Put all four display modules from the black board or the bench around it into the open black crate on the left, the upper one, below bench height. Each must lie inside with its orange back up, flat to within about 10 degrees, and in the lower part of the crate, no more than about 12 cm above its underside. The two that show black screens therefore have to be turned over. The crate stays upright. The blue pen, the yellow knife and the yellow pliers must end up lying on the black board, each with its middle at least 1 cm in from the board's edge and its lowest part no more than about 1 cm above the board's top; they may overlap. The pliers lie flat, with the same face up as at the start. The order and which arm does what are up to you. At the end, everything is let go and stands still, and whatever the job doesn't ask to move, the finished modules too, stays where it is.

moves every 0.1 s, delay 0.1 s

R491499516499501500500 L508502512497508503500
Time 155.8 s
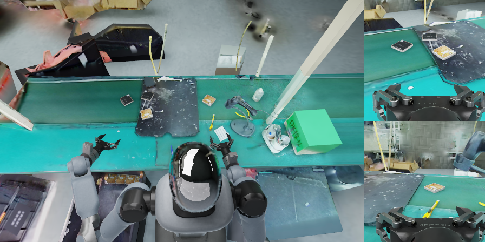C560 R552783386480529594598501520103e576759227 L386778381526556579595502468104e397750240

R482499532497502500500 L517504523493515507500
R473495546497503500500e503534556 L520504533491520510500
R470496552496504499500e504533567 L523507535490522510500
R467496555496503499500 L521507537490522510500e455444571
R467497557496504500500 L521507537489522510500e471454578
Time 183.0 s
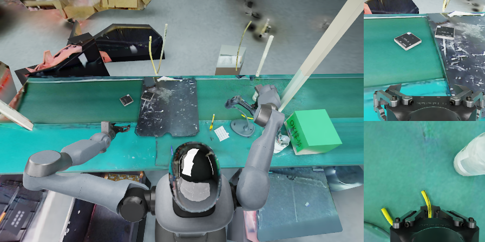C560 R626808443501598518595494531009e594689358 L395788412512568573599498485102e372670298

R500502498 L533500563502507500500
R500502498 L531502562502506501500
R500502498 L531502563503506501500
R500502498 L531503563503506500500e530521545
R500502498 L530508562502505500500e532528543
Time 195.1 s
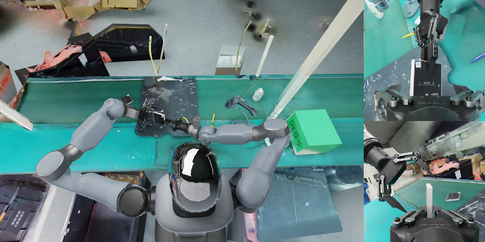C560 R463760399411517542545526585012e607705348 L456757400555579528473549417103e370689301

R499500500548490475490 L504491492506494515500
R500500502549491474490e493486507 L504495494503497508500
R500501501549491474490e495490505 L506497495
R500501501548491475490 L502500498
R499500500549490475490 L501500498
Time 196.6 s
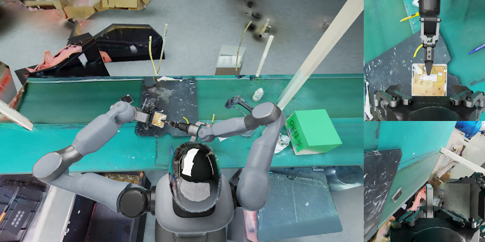C560 R462759400411518542465415462012e593683358 L457754398538585537472549418103e370686301

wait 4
L504509503
L507518505
L507523503
L506521504
L504515503500500500491
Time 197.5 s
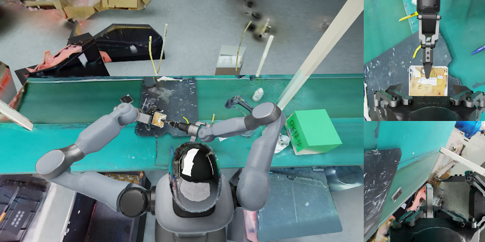C560 R462759400411518543465415462012e593684358 L459760399539584538471550418103e370687303

L502510502500500500491
L500504501499500500464
L499502500499500500469
L499501500500500500478
L500501500500500500486
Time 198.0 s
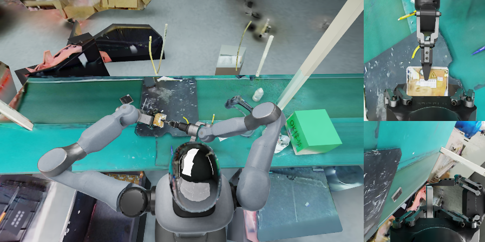C560 R462759400411518543465415462012e593684358 L460763400539584537471550418080e371687305

L500501500500500500486
L500501500500500501486
R500500500500500500529
R500500500500500500529
R500500500500500500524
R501500500500500500508
R518497491e522501488 L480505505499498499490
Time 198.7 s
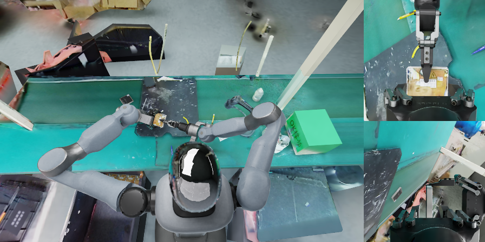C560 R462759400411517543465415461039e595684357 L460763400538584538471550418080e370688303

R535494482e539497477 L460509509499496498490
R539498477491506503500 L443513493499484494490
R533502474483510505500 L442513472498476491490
R516507478479513507500 L447515455497475489490
R504511484477515507500e515526489 L452513453498475489490
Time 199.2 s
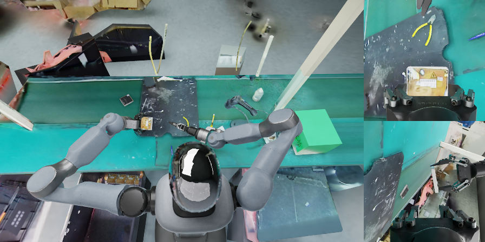C560 R478758393416520550465409478040e609685348 L438767394536581546497550414080e366691283

R496510485477514508500e510532492 L450514452498474489490
R498509488477515509500 L452513453498474489490
R498511488477515508500 L450513454498474489490
R497511488478515508500 L450513454498474489490
R497510488478515508500 L449513455498474489490
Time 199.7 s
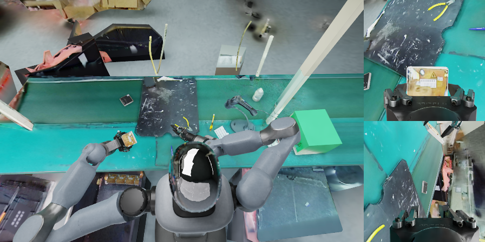C560 R479763389427533560476405522040e613697345 L414773373528576558542545421080e370694244

R496510487478515508500 L449513455498474489490e537511435
R496509488478515508500 L447513455498473489490e540513441
R496508489479514507500 L447511457499473489490
R497509490479514507500 L444512457499473489490
R497508490479515508500e488501508 L443513456498473489490
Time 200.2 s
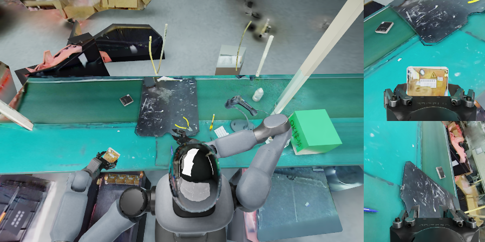C560 R480771383442552562503425566040e606699351 L386780347512573567584528453080e391698212

R497508490478515508500e491506506 L442513455498472490490
R496507490479515508500 L442512455498472490490e533513476
R496507492479515508500 L446516454498472489490e529514481
R497511491478515508500e494508503 L450518455498472489490
R498510494479517508500e492502505 L462527455496472490490
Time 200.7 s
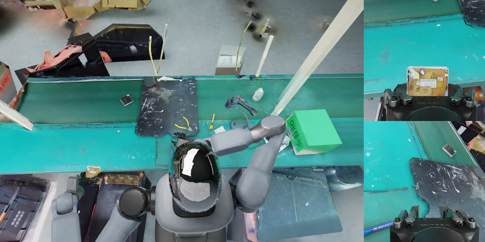C560 R480776377451570552533460585040e603704352 L360787324494575566600508499080e407702199

R497508495480518507500 L472532456495472490490
R497509495482520507500 L490541459494472489490e516508493
R497511494484521507500e486506507 L499547460493473490490e514508494
R498512493486523505500e480506510 L515555461491475489490
R500511496489525502500 L522556465491475489490
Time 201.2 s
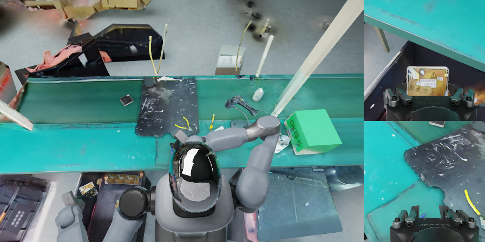C560 R480782373459581542566494575040e597708354 L352807302479584550588493548080e417709196

R498511494492526501500 L527556471492477490490e517528500
R498512494494527500500 L527556471492477490490e513524503
R497512493495528500500 L526557467491476490490
R497512494495528499500e453497516 L525558466491476490490
R496519480496524498500e443463524 L525558468492476490490e512530510
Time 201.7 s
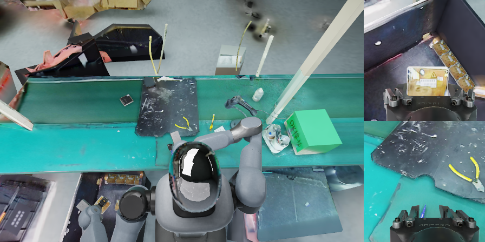C560 R480788369481587546594502534040e580716359 L365836285479594526557490581080e427726197

R498521474499521497500 L524558467491475490490e504524511
R500522466500511497500 L524559464490476490490
R499520466e463489504 L524560466491477490490
R500512478 L522564470493480491490e497525519
R500504492 L518567475494484492490e486522522
